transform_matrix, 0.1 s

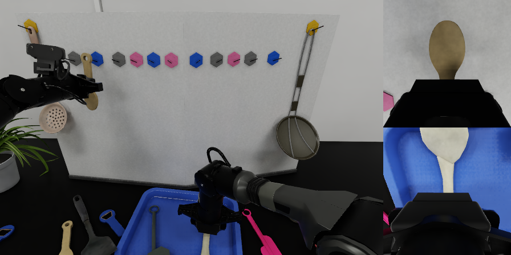R 374 -76 54, 16 -5 -99, 23 97 -1, 39. L 566 254 422, 98 -17 -11, 17 99 0, 20. Camera 1 -12 549, 90 -4 -43, -5 -100 0
right matrix: -0.958 0.234 0.164 0.374 0.229 0.972 -0.047 -0.076 -0.170 -0.008 -0.985 0.054; gripper: 0.039
left matrix: -0.103 0.172 0.980 0.566 0.021 0.985 -0.170 0.254 -0.994 0.003 -0.105 0.422; gripper: 0.020

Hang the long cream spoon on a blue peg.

right matrix: -0.958 0.235 0.164 0.375 0.230 0.972 -0.049 -0.076 -0.171 -0.010 -0.985 0.027; gripper: 0.041
left matrix: -0.100 0.170 0.980 0.570 0.022 0.985 -0.169 0.253 -0.995 0.004 -0.102 0.421; gripper: 0.000
